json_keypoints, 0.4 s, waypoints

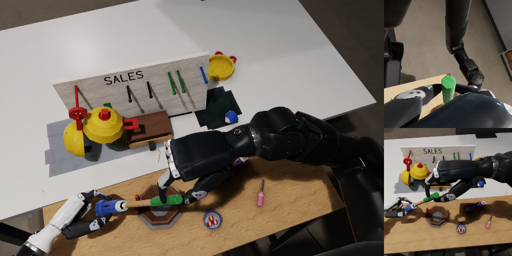R 295 70 358, -57 61 -55, 24 76 60, 14, tips -31 90 169, -32 129 175, -32 98 117, -52 101 114, -69 103 109. L 391 206 131, -2 -93 -37, 95 -14 30, 26, tips -7 87 173, -7 135 184, 6 98 122, 25 101 123, 44 103 122. Camera 141 72 862, 48 -13 -87, -25 -97 0
{"right": {"points": [363.3, -3.2, 423.6, 291.3, 57.6, 347.4, 299.5, 83.2, 367.6], "thumb": [-30.6, 89.7, 168.8], "index": [-31.9, 129.5, 175.2], "middle": [-32.5, 98.4, 116.9], "ring": [-51.5, 100.9, 113.8], "little": [-69.5, 102.9, 108.6]}, "left": {"points": [393.1, 317.5, 175.2, 412.9, 202.9, 137.6, 369.0, 209.3, 123.8], "thumb": [-7.0, 87.1, 173.0], "index": [-6.6, 135.3, 184.3], "middle": [6.2, 98.1, 122.3], "ring": [25.5, 100.6, 123.3], "little": [43.9, 103.1, 122.4]}}

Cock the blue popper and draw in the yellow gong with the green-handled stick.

{"right": {"points": [363.4, -3.1, 423.5, 292.9, 62.8, 351.4, 297.8, 78.0, 363.4], "thumb": [-30.6, 89.8, 168.8], "index": [-31.9, 129.3, 175.1]}, "left": {"points": [389.3, 312.4, 184.4, 397.2, 199.7, 142.7, 378.3, 202.4, 136.7], "thumb": [-7.0, 87.0, 173.1]}}
